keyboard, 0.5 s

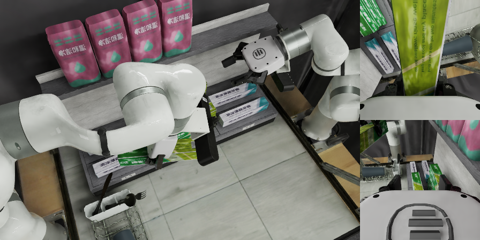R 149 670 562, -89 39 -25, -28 -1 96, 68. L -68 678 310, -28 96 -3, 11 0 -99, 39. Camera 1070, 1 86 51, 100 -1 0

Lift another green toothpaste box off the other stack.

R> d2 f81 w38 q1 l1 x1 L> x13
